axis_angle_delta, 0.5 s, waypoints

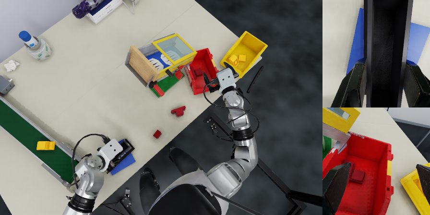R 287 -407 119, 92 -30 -24, -24 -94 25, 80. L 259 98 49, 2 -34 -94, -99 -11 1, 36. Camera 136 -33 823, 21 -16 -96, -60 -80 0

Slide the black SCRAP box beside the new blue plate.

right position: 1.5 3.1 3.2; rotation: -0.93 0.03 0.37 23.8; gripper: 8.1
left position: 2.5 0.3 1.6; rotation: 0.60 -0.05 -0.80 0.1; gripper: 0.0
